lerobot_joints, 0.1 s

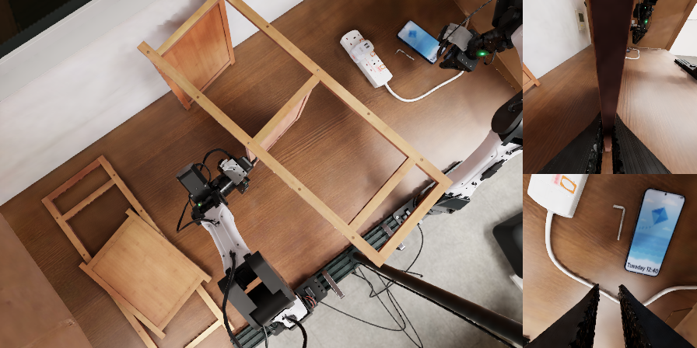R joints -50 123 104 -67 -14 -74, 310 -554 84, 22 12 -97, 42 -91 -1, 24. L joints 1 119 72 -19 72 63, 412 95 116, 14 -95 -28, -99 -15 1, 10. Camera 293 165 950, 8 -7 -99, -59 -80 1
{"right_j1.pos": -50.2, "right_j2.pos": 123.3, "right_j3.pos": 103.9, "right_j4.pos": -67.3, "right_j5.pos": -14.3, "right_j6.pos": -74.4, "right_grip.pos": 26, "left_j1.pos": 0.6, "left_j2.pos": 118.7, "left_j3.pos": 72.2, "left_j4.pos": -18.8, "left_j5.pos": 72.0, "left_j6.pos": 63.5, "left_grip.pos": 11}

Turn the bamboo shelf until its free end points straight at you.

{"right_j1.pos": -50.2, "right_j2.pos": 123.3, "right_j3.pos": 103.9, "right_j4.pos": -67.3, "right_j5.pos": -14.3, "right_j6.pos": -74.4, "right_grip.pos": 25, "left_j1.pos": 1.3, "left_j2.pos": 124.1, "left_j3.pos": 80.5, "left_j4.pos": -32.5, "left_j5.pos": 75.3, "left_j6.pos": 80.8, "left_grip.pos": 0}
